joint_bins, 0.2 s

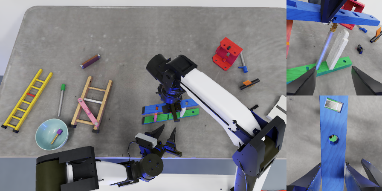R joints 41 112 103 -80 0 119, 291 -61 138, -1 0 -100, -98 -19 1, 26. L joints -77 109 35 57 -44 -33, 221 -70 92, 84 -49 -24, -38 -85 37, 41. Camera 13 15 839, 41 1 -91, 2 -100 0

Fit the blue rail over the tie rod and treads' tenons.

128 128 126 130 128 128 0 128 128 128 128 128 128 123
